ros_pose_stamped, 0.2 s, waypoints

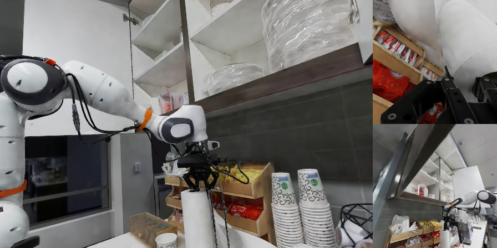R 567 -110 282, 19 14 -97, -57 82 0, 27. Camera 15 -633 447, 68 72 15, 73 -68 -9
pose: {position: {x: 0.5671, y: -0.1103, z: 0.2823}, orientation: {x: -0.297, y: 0.948, z: 0.036, w: 0.113}}
gripper: {position: 0.0265}

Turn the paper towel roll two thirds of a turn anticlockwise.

pose: {position: {x: 0.5577, y: -0.1158, z: 0.3038}, orientation: {x: -0.193, y: 0.975, z: 0.024, w: 0.108}}
gripper: {position: 0.0005}
